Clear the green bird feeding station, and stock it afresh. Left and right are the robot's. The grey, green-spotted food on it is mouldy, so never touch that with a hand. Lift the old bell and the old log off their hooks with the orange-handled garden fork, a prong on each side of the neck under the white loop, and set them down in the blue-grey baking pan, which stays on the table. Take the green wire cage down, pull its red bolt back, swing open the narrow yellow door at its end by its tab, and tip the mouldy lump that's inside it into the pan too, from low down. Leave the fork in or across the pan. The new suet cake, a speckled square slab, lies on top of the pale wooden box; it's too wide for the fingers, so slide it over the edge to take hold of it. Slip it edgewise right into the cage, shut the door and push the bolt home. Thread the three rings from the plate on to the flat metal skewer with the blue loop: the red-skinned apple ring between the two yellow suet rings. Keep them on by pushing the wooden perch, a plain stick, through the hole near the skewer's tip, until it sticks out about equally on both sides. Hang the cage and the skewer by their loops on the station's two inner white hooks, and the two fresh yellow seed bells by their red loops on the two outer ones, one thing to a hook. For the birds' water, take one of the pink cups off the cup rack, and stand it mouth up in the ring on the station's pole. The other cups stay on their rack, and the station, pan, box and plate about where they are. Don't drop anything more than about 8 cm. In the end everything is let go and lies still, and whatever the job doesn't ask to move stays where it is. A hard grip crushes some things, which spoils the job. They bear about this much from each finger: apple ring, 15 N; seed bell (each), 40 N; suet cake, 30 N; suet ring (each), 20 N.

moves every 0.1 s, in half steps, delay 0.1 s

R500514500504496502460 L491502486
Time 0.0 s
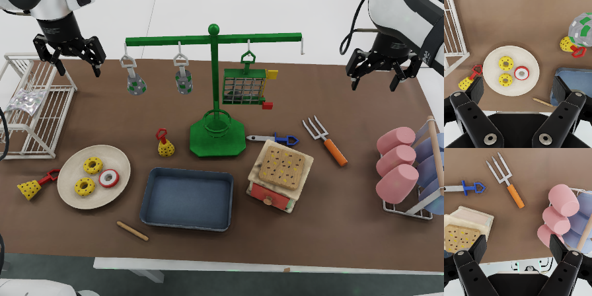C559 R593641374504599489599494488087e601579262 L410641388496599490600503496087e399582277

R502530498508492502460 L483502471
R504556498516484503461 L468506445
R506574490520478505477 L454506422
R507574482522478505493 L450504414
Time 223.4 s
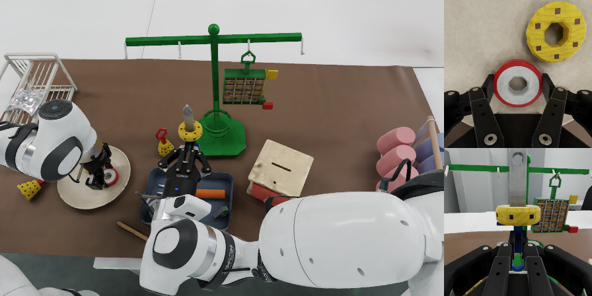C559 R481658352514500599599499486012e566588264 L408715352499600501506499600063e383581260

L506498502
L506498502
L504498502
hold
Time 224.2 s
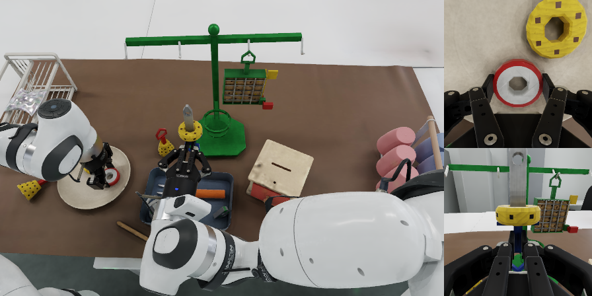C559 R481658352514500599599499486012e566588264 L410715353501600500505500600062e383581260

L496450498
L498430496
L502414494
L500420492
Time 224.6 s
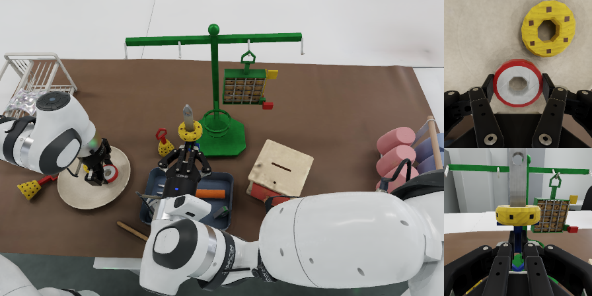C559 R481658352514500599599499486012e566588264 L409710354500600499506501600062e382581258

L498430490
L493452488
L491472488
L490484490
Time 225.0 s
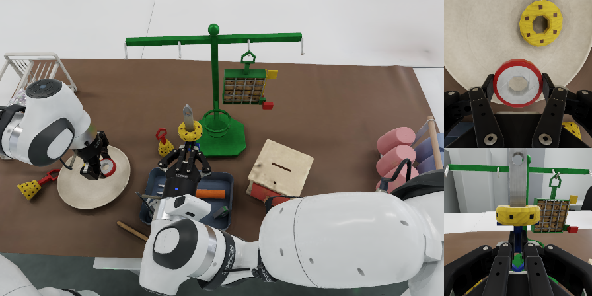C559 R481658352514500599599499486012e566588264 L411702354502600499507501600062e378582253

L488490491
L488490491
L488490491
L490490492
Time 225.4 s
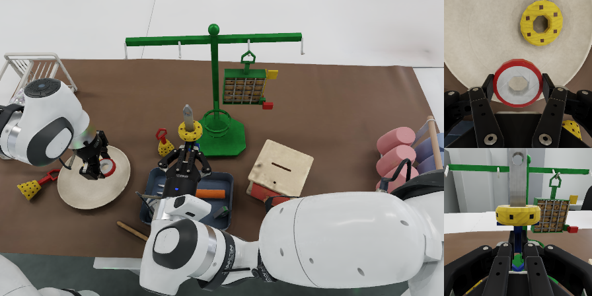C559 R481658352514500599599499486012e566588264 L411701353501600499507501600062e377582252

L490492494
L492496494
L494500496
L496504496
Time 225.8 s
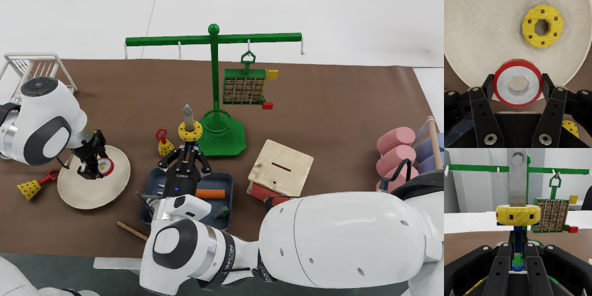C559 R481658352514500599599499486012e566588264 L410700353501600499505501600062e377582250

L498506496
L500506498
hold
hold
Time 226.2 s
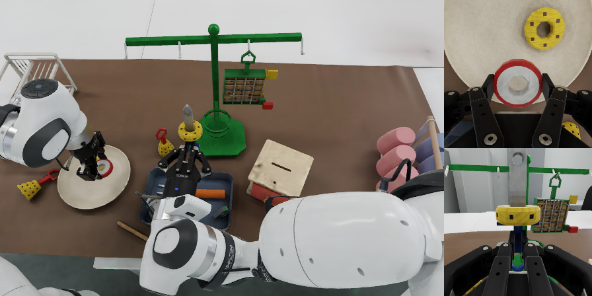C559 R481658352514500599599499486012e566588264 L409700352500600499505501600062e377582250

hold
L502500504
L502500504
hold
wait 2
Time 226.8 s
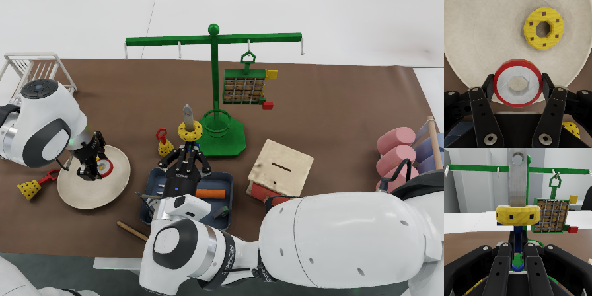C559 R481658352514500599599499486012e566588264 L409700352500600500505500600062e377582250

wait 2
L504484500500504500500
L506466500500508500500
L512424499498516500500
L516386499496522500500
L520352501496530498500
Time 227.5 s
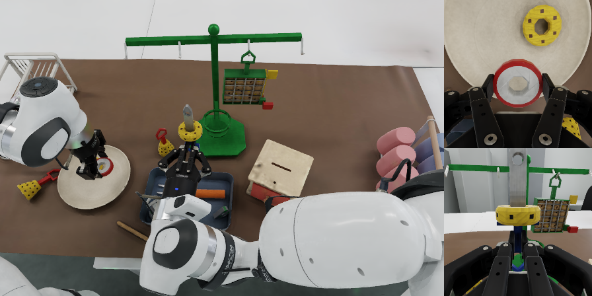C559 R481658352514500599599499486012e566588264 L410696352500600500508500600062e375583248

L526332503496534498500
L530328501496536496500
L534330498494536496500
L538332498492536494500e508496504
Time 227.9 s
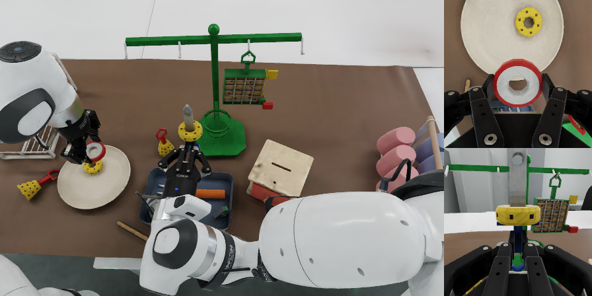C559 R481658352514500599599499486012e566588264 L412673353498600501522499598062e371585242

L542334498490538494500e521490517
L546336498488538493500
L548336500488538493500
L552338502488538493500
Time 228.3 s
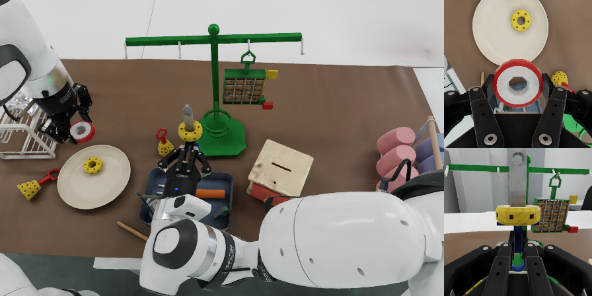C559 R481658352514500599599499486012e566588264 L414649353498600502537499593062e370586241

L556340505486540493500
L562344507486540495500
L566346509486540497500
L589368512486540497500e592468588
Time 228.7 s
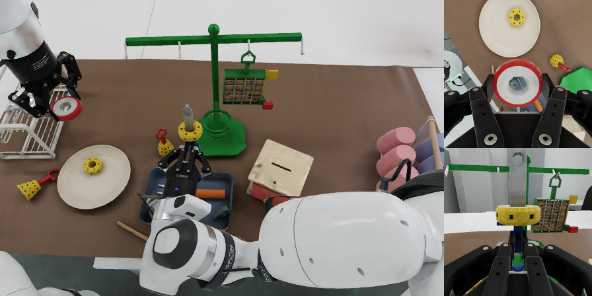C559 R481658352514500599599499486012e566588264 L416625352499600501551500586062e372584244

L611390513486542497500e600470592
L627432514486538497500
L633464516486534499500
L635484514486532499500
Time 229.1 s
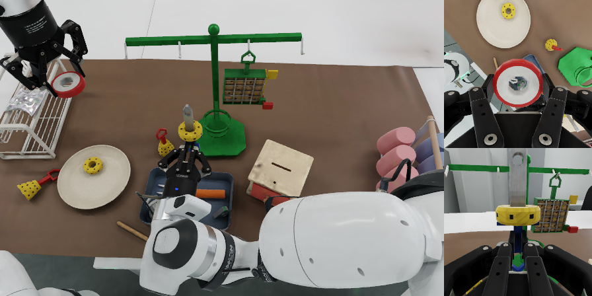C559 R481658352514500599599499486012e566588264 L427610352499600500563501577062e380581252

L607492509486526497500
L606494503486526497500
L608494501488528495500
L620494499488530495500
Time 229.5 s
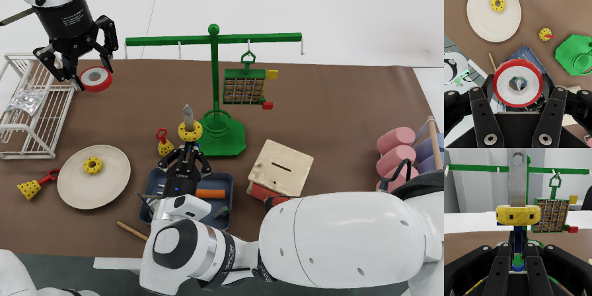C559 R481658352514500599599499486012e566588264 L439609354498600498570503571062e388580259

L606494497488526495500
L610500499488526495500
L616504501488528495500
L624506500488530495500
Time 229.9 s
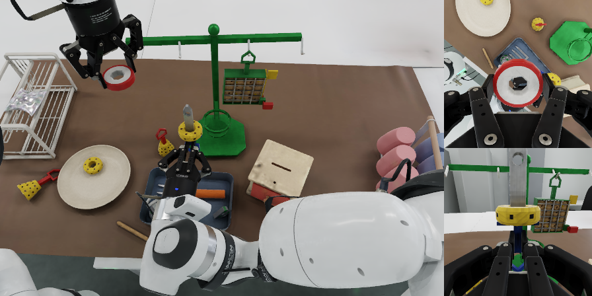C559 R481658352514500599599499486012e566588264 L451609355498600497576503565062e393580263

L608506499490526496500
L610516499490526496500
L612524499488528497500
L614528499488528495500
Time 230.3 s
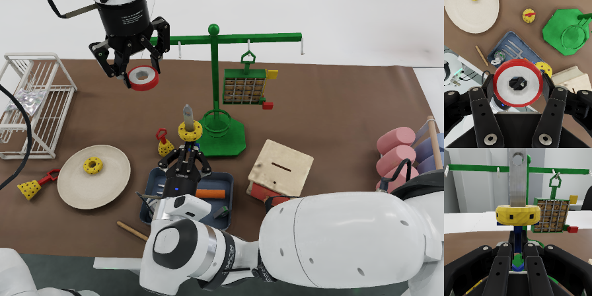C559 R481658352514500599599499486012e566588264 L462610355497600497581504559062e399580267

L598524500490524494500
L588530500490522494500
L578532498492520494500
L574532497492520492500
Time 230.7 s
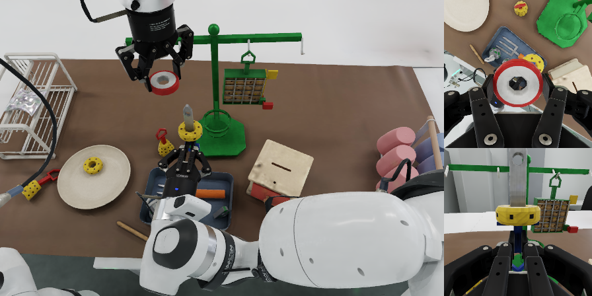C559 R481658352514500599599499486012e566588264 L472614356496600495585506553062e405581271

L568530493492518492500
L558532491490516492500
L548532488490514492500
L542534488490512492500
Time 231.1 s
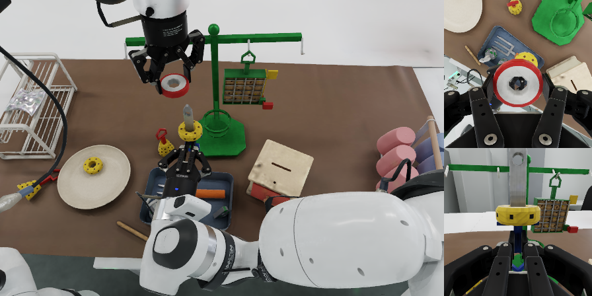C559 R481658352514500599599499486012e566588264 L476617357496600496586505550062e407581272

L539536486490512492500
L537532484490512492500
L537532482490512492500
L535532480492512492500
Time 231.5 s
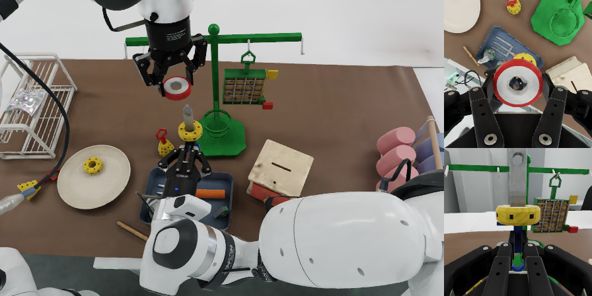C559 R481658352514500599599499486012e566588264 L477619357496600496586506550062e407581272

L535528480492512492500
L533524478492512492500
L531518479490510492500
L529514479492510492500
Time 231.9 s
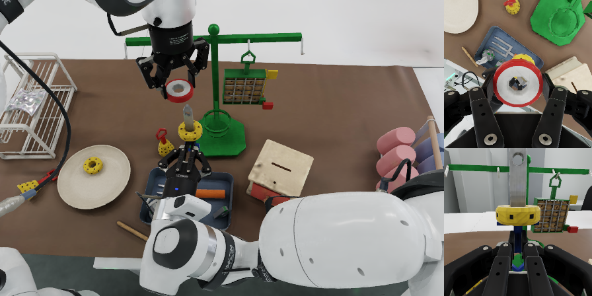C559 R481658352514500599599499486012e566588264 L477621357496600496587506550062e407581272

L529512479492510492500
L529512479492510492500
L525512481492510494500
L518508489494506496500
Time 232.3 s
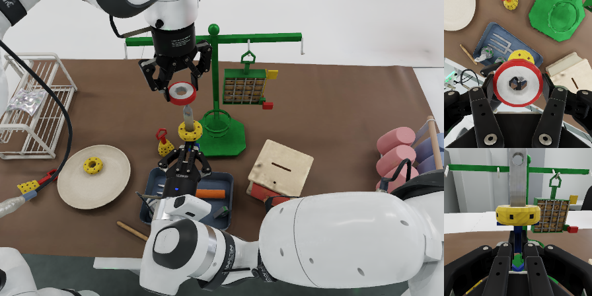C559 R481658352514500599599499486012e566588264 L479622356498600493588505547062e407581272

L510504496
L504502502
L502502504
L500502506
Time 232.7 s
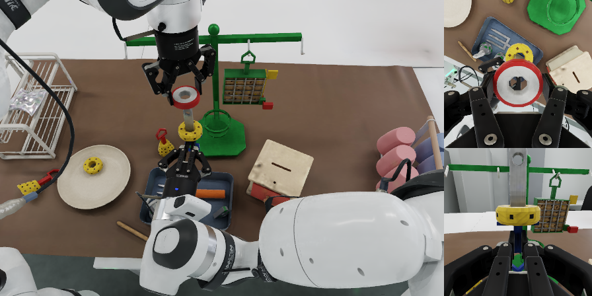C559 R481658352514500599599499486012e566588264 L481623354499600491589505545062e407581272

L500502506
L500500506
L500500504
L500498504
L500498504
L502496502
L502496502
L502496502
L502500502
L502502502
L502508500
L502512500
L502514498
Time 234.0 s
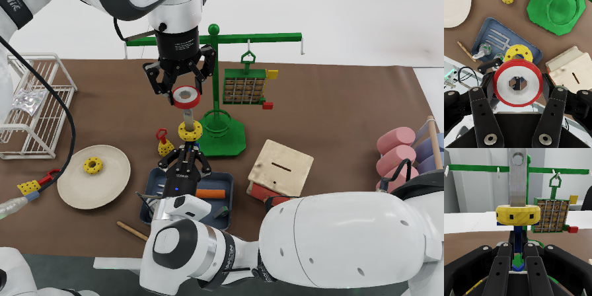C559 R480658352514500599599499486012e566588264 L481624355499600491589505546062e408581272

L500514496
L500512496
L498510494
L498510494
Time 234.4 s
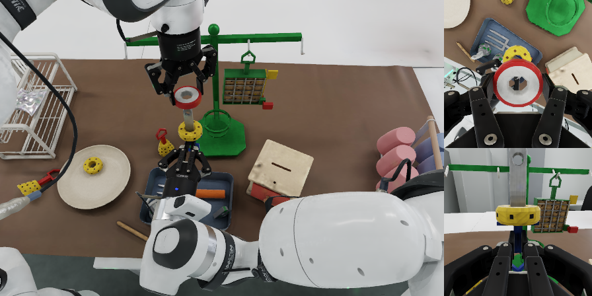C559 R480658352514500599599499486012e566588264 L482625355499600492589505546062e408582272

L496508492
L496512492
L496514492
L496518492
L496520490
L493524488
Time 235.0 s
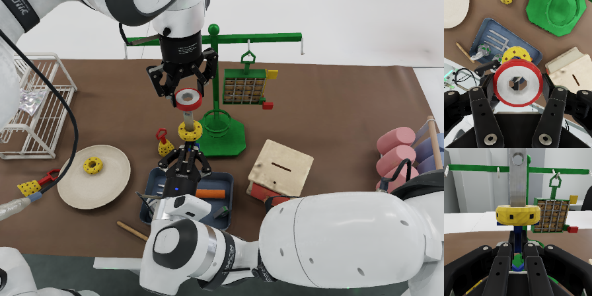C559 R480658352514500599599499486012e566588264 L482627356498600491589505546062e408582272

L493526488
L491528486
L491528484
L491530484
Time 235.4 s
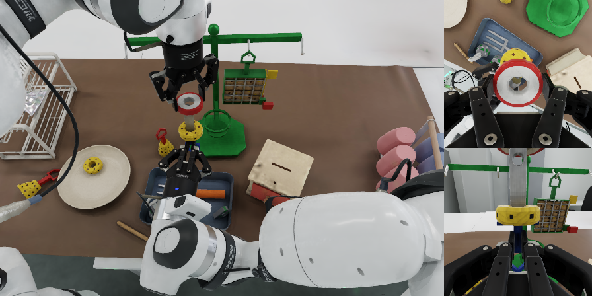C559 R481658352514499599599499486012e566588264 L482631356498600491589506546062e408582272

R496496498 L491532484
R496496498 L493536484
R496496498 L493540484
R496498498 L493538482
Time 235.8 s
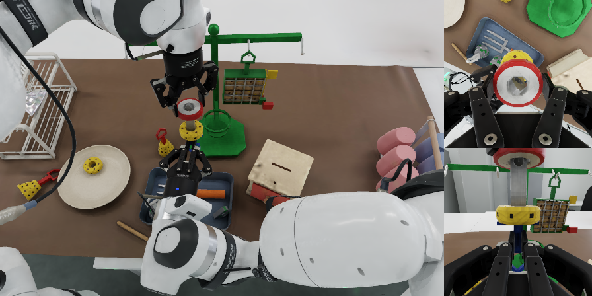C559 R481658352514499599599499486012e566588264 L482636355499600490589506546062e407581271

R496500498 L493534482
R496502498 L493526482
R496502498 L493522484
R496502498 L493518486
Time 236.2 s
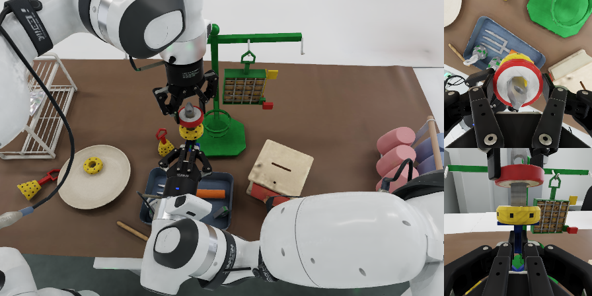C559 R481658352514499599599499486012e566588264 L482641355499599490589506546062e406581271

L493516486
L493514486
L493512488
L495512488
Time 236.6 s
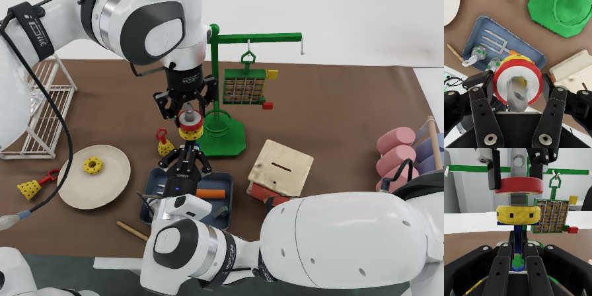C559 R481658352514499599599499486012e566588264 L481644354499599490589506546062e405581270

L495506488
L496504490
L496500490504500502512
L496498490504500502512
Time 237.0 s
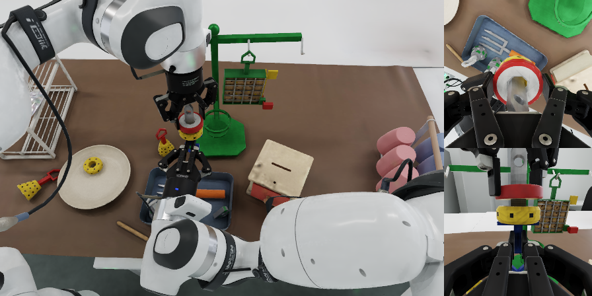C559 R481658352514499599599499486012e566588264 L481645354499599489589506546063e405581270

L496498490504500502512
L496498490
R504502504 L494498492
R504502504 L492496494
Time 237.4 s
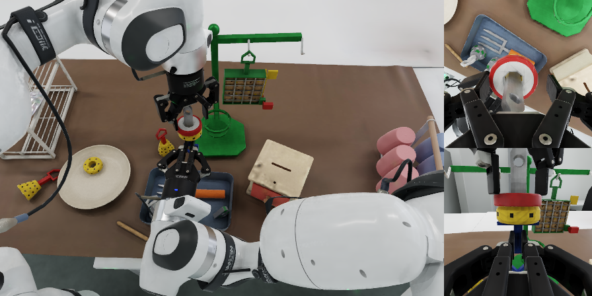C559 R480658352513499599599500487012e566588263 L482645353499599490589505545074e404581270

R504502504 L490498498
R504502504 L490498502
R504502504 L494500504
R504502504 L498502504
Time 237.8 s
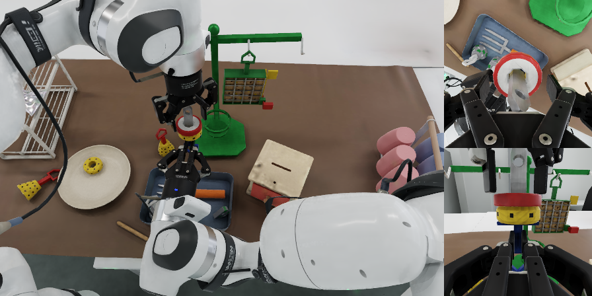C559 R480658352513499599599500487012e566588263 L481645352499600491589505545074e403580269

R504502504 L500502504
R502502504
hold
hold
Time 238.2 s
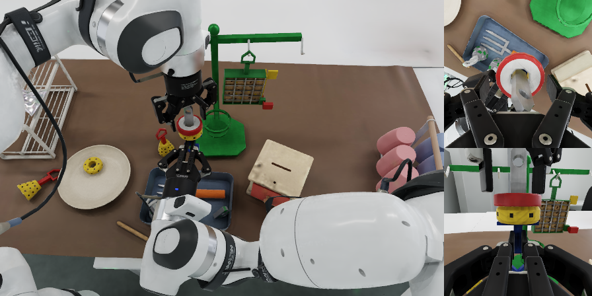C559 R480658352514499599599500486012e566588264 L481645353498600491589506546074e403580269

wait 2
L502488504
L502476504
L502448506
L502422508
L498402510
L499394512
L481424515500500502500
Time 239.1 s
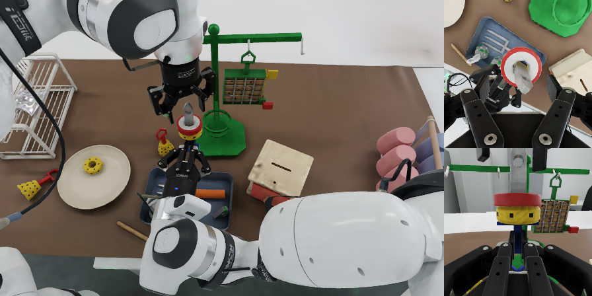C559 R480658352514499599599499486012e566588264 L480635353499600492589504546074e403580269

L465458520
L445504521
L429534517
L418548510498504500500
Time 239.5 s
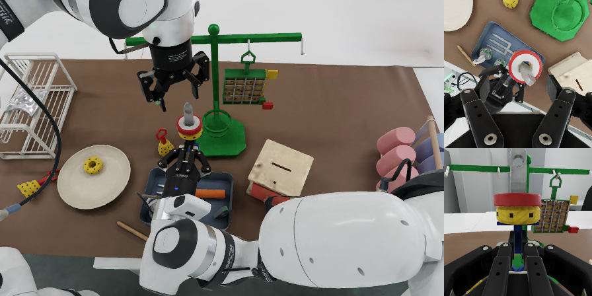C559 R480658352514499599599499486012e566588264 L476629355498600494588504548074e402580269

L414558504498506498500
L412560498500506496500
L412562494500506494500
L434544491502506494500
